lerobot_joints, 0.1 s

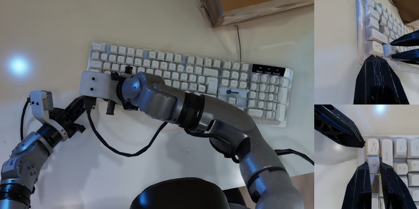R joints -67 -2 47 19 21 65 21, 307 106 31, 25 50 -83, 95 -31 10, 13. L joints -21 63 -40 14 -92 13 -31, 300 147 14, 61 -71 -35, -32 -63 71, 0. Camera 107 27 953, 16 -3 -99, -18 -98 0
{"right_j1.pos": -66.7, "right_j2.pos": -2.5, "right_j3.pos": 47.2, "right_j4.pos": 18.6, "right_j5.pos": 20.6, "right_j6.pos": 64.5, "right_j7.pos": 21.2, "right_grip.pos": 16, "left_j1.pos": -21.0, "left_j2.pos": 63.1, "left_j3.pos": -39.9, "left_j4.pos": 13.8, "left_j5.pos": -91.5, "left_j6.pos": 12.7, "left_j7.pos": -30.8, "left_grip.pos": 0}

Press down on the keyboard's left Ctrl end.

{"right_j1.pos": -66.3, "right_j2.pos": -2.3, "right_j3.pos": 47.8, "right_j4.pos": 20.2, "right_j5.pos": 20.4, "right_j6.pos": 62.6, "right_j7.pos": 21.6, "right_grip.pos": 0, "left_j1.pos": -20.7, "left_j2.pos": 62.7, "left_j3.pos": -40.3, "left_j4.pos": 14.1, "left_j5.pos": -91.5, "left_j6.pos": 12.9, "left_j7.pos": -30.9, "left_grip.pos": 0}
